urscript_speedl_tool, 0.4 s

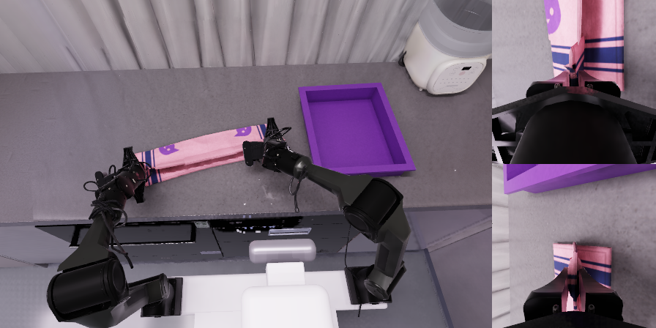R 77 759 519, 7 71 70, 13 69 -71, 11. L -337 760 418, -9 73 68, 13 68 -72, 10. Camera 817, -2 87 50, 100 2 0

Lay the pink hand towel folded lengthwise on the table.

speedl(in_tool([-0.004, -0.004, -0.002, 0.01, -0.02, 0.00]), a=5) # right
rq_move(185) # right
speedl(in_tool([0.000, 0.001, 0.000, 0.02, 0.01, 0.00]), a=5) # left
rq_move(184) # left
